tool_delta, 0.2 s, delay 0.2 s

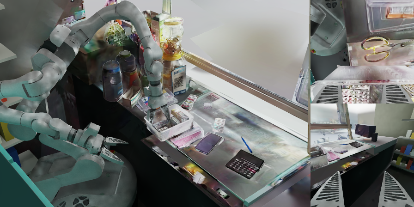R -147 1137 1248, 92 37 -9, -9 -1 -100, 119. L 22 1202 1563, 10 98 -14, 82 0 57, 117. Camera 1236, 0 56 83, 100 0 0

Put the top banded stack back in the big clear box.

L502501500500500500502
